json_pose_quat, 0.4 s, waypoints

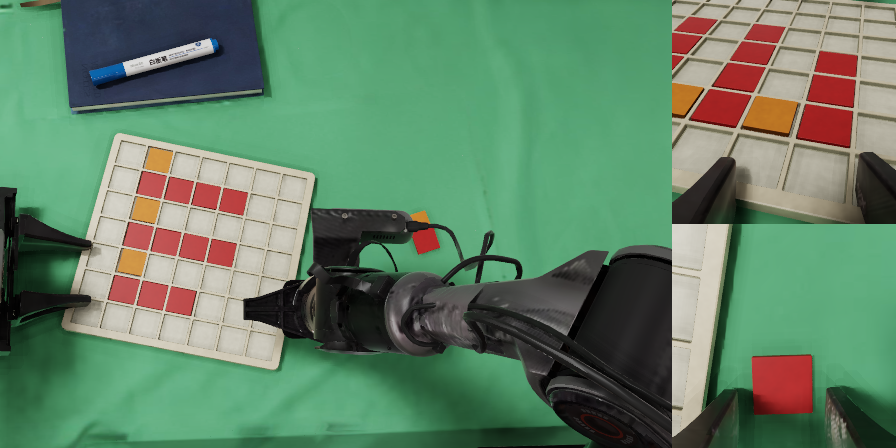R 191 -99 13, 22 -1 -98, -1 -100 1, 37. L 229 148 16, 3 -94 -34, -100 -4 2, 50. Camera 2 -6 865, 31 -12 -94, -4 -99 11
{"right": {"position": [0.191, -0.099, 0.013], "rotation": [0.003, 0.994, -0.005, 0.111], "gripper": 0.037}, "left": {"position": [0.229, 0.148, 0.016], "rotation": [0.401, 0.595, -0.563, 0.409], "gripper": 0.050}}

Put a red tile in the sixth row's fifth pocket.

{"right": {"position": [0.190, -0.102, 0.013], "rotation": [0.006, 0.994, -0.006, 0.112], "gripper": 0.020}, "left": {"position": [0.229, 0.160, -0.011], "rotation": [0.370, 0.618, -0.584, 0.375]}}
